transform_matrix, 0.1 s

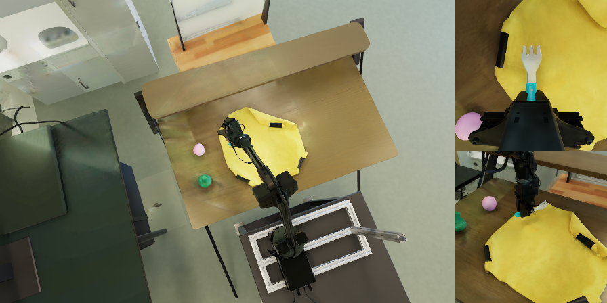R 389 50 40, -1 1 -100, -55 -83 0, 13. Camera 160 145 1060, 18 -6 -98, -33 -94 0
matrix: 0.834 -0.551 -0.012 0.389 -0.551 -0.834 0.005 0.050 -0.013 0.002 -1.000 0.040; gripper: 0.013

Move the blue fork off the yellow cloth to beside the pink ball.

matrix: 0.832 -0.555 0.011 0.392 -0.555 -0.832 0.007 0.051 0.006 -0.012 -1.000 0.046; gripper: 0.000
